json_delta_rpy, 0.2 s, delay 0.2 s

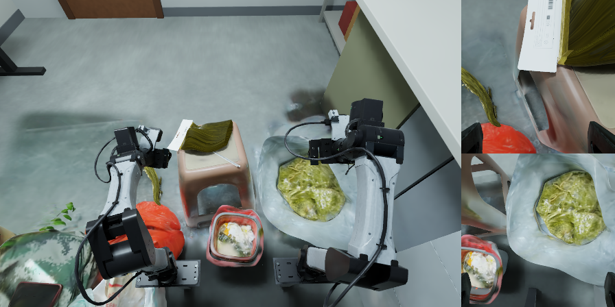R 269 -266 714, 47 3 -88, 3 -100 -1, 98. L 378 276 566, 64 -18 -75, -23 -97 4, 75. Camera -107 20 1297, 55 -1 -84, -2 -100 0

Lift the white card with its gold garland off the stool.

{"left": {"position": {"x": 6.4, "y": -1.1, "z": -10.6}, "rotation": {"roll": -0.3, "pitch": -0.5, "yaw": -0.9}}}
